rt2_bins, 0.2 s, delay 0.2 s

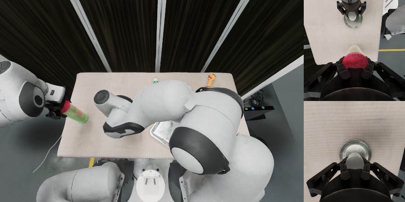R 325 226 57, 0 0 -100, -100 1 0, 47. L 311 448 251, 0 0 -100, -100 0 0, 66. Camera 103 6 882, 40 2 -92, 5 -100 0

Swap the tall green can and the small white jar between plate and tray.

0 128 128 127 128 128 128 231 128 128 128 128 128 128 177
